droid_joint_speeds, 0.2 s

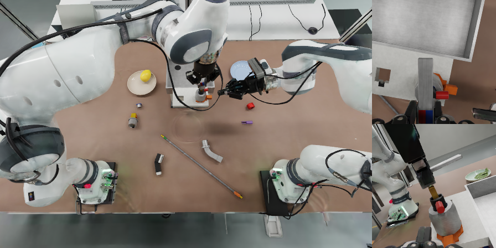R joints -17 -18 39 -151 97 101 -115, 326 -134 324, -14 96 -25, 94 5 -33, 0. L joints -78 18 19 -83 -5 103 -69, 334 -46 376, 4 -1 -100, 19 -98 2, 22. Camera -54 20 937, 35 1 -94, -1 -100 -1

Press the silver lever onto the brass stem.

[0.00, 0.00, 0.00, 0.00, 0.00, 0.00, 0.00, 1.00, -0.01, 0.00, 0.00, -0.01, 0.00, 0.01, 0.00, 1.00]
